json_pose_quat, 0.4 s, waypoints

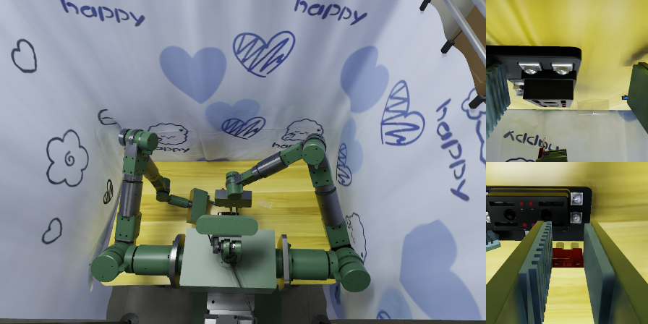R 269 12 75, -11 1 -99, -1 -100 -1, 18. L 280 87 21, 0 -80 -60, 100 0 -1, 66. Camera -158 -47 1252, 50 2 -86, 3 -100 -1
{"right": {"position": [0.269, 0.012, 0.075], "rotation": [0.006, -0.998, 0.003, 0.057], "gripper": 0.018}, "left": {"position": [0.280, 0.087, 0.021], "rotation": [0.315, 0.630, 0.634, -0.320], "gripper": 0.066}}

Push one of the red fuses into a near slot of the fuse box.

{"right": {"position": [0.269, 0.014, 0.067], "rotation": [0.002, -0.998, 0.005, 0.056], "gripper": 0.004}, "left": {"position": [0.280, 0.088, 0.020], "rotation": [0.311, 0.638, 0.632, -0.311]}}
